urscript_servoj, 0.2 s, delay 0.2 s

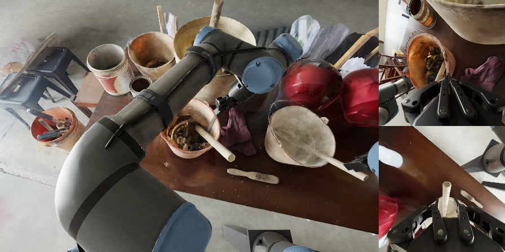R joints -105 -67 -121 -81 90 139, 280 -515 251, 0 0 -100, -43 90 0, 42. L joints -126 -126 -60 -105 109 -66, 492 -112 208, -8 46 -88, 41 -79 -45, 4. Camera 151 1 790, 43 -1 -90, 0 -100 0
servoj([-1.8313, -1.1737, -2.1142, -1.4211, 1.5707, 2.4195]) # right
rq_move(133) # right
servoj([-2.1932, -2.2040, -1.0540, -1.8257, 1.9046, -1.1544]) # left
rq_move(245) # left

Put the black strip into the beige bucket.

rq_move(132) # right
servoj([-2.1906, -2.2362, -0.9464, -1.9011, 1.9055, -1.1521]) # left
rq_move(254) # left
